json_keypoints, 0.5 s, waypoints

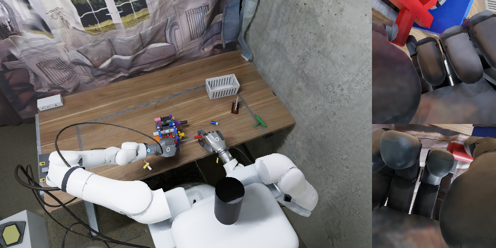R 427 -135 68, 72 31 -62, -70 29 -66, 12, tips -44 -155 228, -44 -177 229, -8 -128 156, 13 -124 144, 20 -139 139. L 407 33 74, 61 -22 -76, -12 -97 19, 14, tips -49 159 222, -49 182 223, -16 144 139, 0 148 130, 17 150 127. Camera -195 170 1238, 52 -19 -83, -34 -94 0
{"right": {"points": [340.6, -172.9, 142.1, 438.0, -139.9, 78.2, 415.6, -130.4, 57.0], "thumb": [-44.3, -154.9, 228.4], "index": [-44.3, -176.9, 229.0], "middle": [-8.1, -128.0, 156.0], "ring": [12.7, -124.2, 144.1], "little": [20.2, -139.3, 139.1]}, "left": {"points": [334.1, 59.1, 165.8, 405.0, 15.8, 77.5, 408.9, 49.3, 70.9], "thumb": [-48.7, 159.2, 221.6], "index": [-49.3, 182.0, 222.6], "middle": [-16.4, 143.7, 138.7], "ring": [0.4, 147.9, 129.7], "little": [17.3, 150.3, 126.5]}}

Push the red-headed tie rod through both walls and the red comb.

{"right": {"points": [342.0, -157.5, 143.1, 435.3, -122.7, 75.4, 421.4, -116.8, 62.3], "thumb": [-44.7, -154.3, 228.7], "index": [-44.1, -176.6, 228.9], "middle": [-8.1, -128.0, 155.9]}, "left": {"points": [333.8, 59.2, 165.7, 405.3, 22.9, 75.8, 407.7, 42.4, 72.0], "thumb": [-49.0, 158.9, 221.8], "ring": [0.4, 147.9, 129.8], "little": [17.3, 150.3, 126.6]}}
